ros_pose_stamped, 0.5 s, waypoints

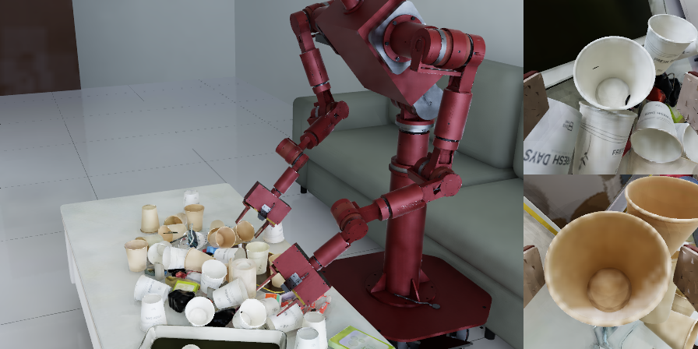R 355 -111 79, 66 -4 -75, 73 -21 65, 74. L 466 392 114, 72 -19 -66, 45 -59 67, 73. Camera 964 1673 955, -33 -88 -34, -94 35 0
right_pose: {position: {x: 0.3549, y: -0.1107, z: 0.0792}, orientation: {x: 0.733, y: 0.583, z: 0.262, w: 0.235}}
right_gripper: {position: 0.0740}
left_pose: {position: {x: 0.4661, y: 0.3918, z: 0.1139}, orientation: {x: 0.831, y: 0.373, z: 0.319, w: 0.260}}
left_gripper: {position: 0.0735}

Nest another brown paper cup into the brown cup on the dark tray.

right_pose: {position: {x: 0.3662, y: -0.1122, z: 0.0697}, orientation: {x: 0.731, y: 0.583, z: 0.263, w: 0.237}}
right_gripper: {position: 0.0683}
left_pose: {position: {x: 0.4661, y: 0.3918, z: 0.1140}, orientation: {x: 0.831, y: 0.373, z: 0.319, w: 0.260}}
left_gripper: {position: 0.0740}
